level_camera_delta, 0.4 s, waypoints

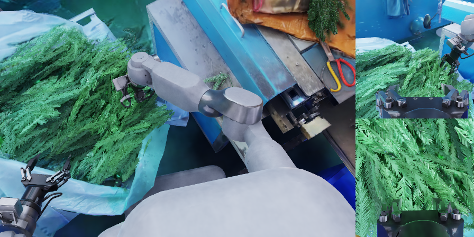R -179 1148 408, -23 97 6, -44 -16 88, 61. L -359 867 118, 6 58 81, 100 0 -7, 88. Camera 1009, 0 97 26, 100 0 0

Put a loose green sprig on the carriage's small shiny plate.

R496435490500500501459
